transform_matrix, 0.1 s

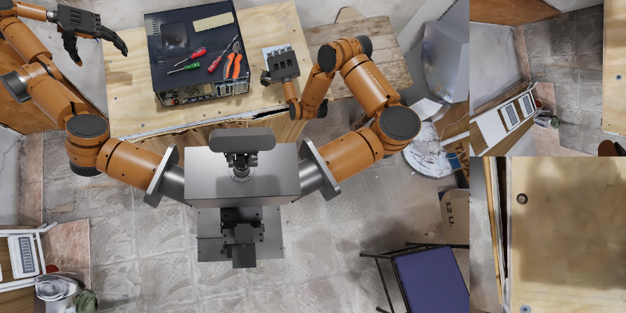R 490 -190 50, 5 -3 -100, -88 48 -6, 5, tips -100 -83 140, -92 -105 137, -49 -95 127, -38 -91 41, -19 -109 34. L 473 591 260, -51 28 -81, 61 -54 -57, 151, tips -94 47 167, -182 206 117, -158 231 115, -36 90 44, -18 109 35. Camera -262 22 1280, 27 0 -96, -4 -100 -1
right matrix: -0.477 -0.877 0.052 0.490 -0.879 0.477 -0.025 -0.190 -0.002 -0.058 -0.998 0.050; gripper: 0.005; thumb: -0.100 -0.083 0.140; index: -0.092 -0.105 0.137; middle: -0.049 -0.095 0.127; ring: -0.038 -0.091 0.041; little: -0.019 -0.109 0.034
left matrix: 0.604 0.612 -0.510 0.473 0.790 -0.544 0.283 0.591 -0.104 -0.574 -0.812 0.260; gripper: 0.151; thumb: -0.094 0.047 0.167; index: -0.182 0.206 0.117; middle: -0.158 0.231 0.115; ring: -0.036 0.090 0.044; little: -0.018 0.109 0.035

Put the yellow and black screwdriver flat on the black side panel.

right matrix: -0.470 -0.881 0.052 0.491 -0.883 0.469 -0.025 -0.194 -0.003 -0.058 -0.998 0.080; gripper: 0.004; little: -0.019 -0.109 0.035
left matrix: 0.604 0.613 -0.509 0.473 0.790 -0.543 0.284 0.591 -0.103 -0.574 -0.813 0.260; thumb: -0.093 0.046 0.167; index: -0.181 0.206 0.118; little: -0.019 0.110 0.035
